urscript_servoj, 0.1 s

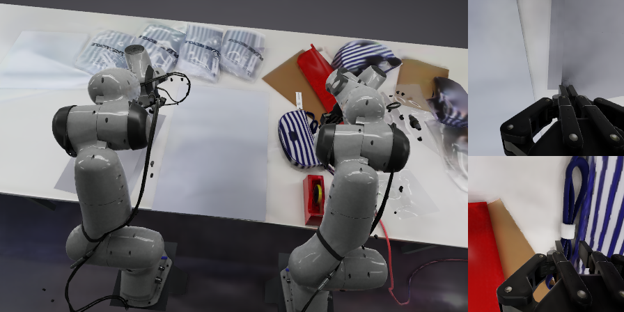R joints 4 40 -21 -92 31 116 -52, 638 -392 76, -11 29 -95, -33 89 31, 32. L joints 0 31 9 -103 -5 134 18, 646 395 94, 0 2 -100, 13 99 2, 8. Camera -105 -14 1126, 47 2 -88, 9 -100 2
servoj([0.0709, 0.6989, -0.3658, -1.6085, 0.5474, 2.0194, -0.9139]) # right
rq_move(164) # right
servoj([-0.0042, 0.5420, 0.1596, -1.8043, -0.0910, 2.3389, 0.3104]) # left
rq_move(231) # left

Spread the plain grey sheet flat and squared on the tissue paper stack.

servoj([0.0102, 0.4826, 0.2027, -1.7442, -0.0430, 2.2324, 0.3312]) # left
rq_move(255) # left
